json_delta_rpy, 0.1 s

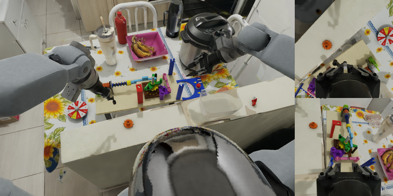R 500 -261 339, 31 55 -78, 95 -16 26, 30. L 458 103 336, 19 -19 -96, 67 74 -2, 11. Camera 4 48 1019, 51 -13 -85, -25 -97 0

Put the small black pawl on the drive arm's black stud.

{"right": {"position": {"x": -5.9, "y": -10.8, "z": 1.6}, "rotation": {"roll": 1.4, "pitch": -1.4, "yaw": -0.2}}, "left": {"position": {"x": 10.4, "y": -19.8, "z": 0.9}, "rotation": {"roll": 0.0, "pitch": 0.1, "yaw": -2.5}, "grip": 0.00}}
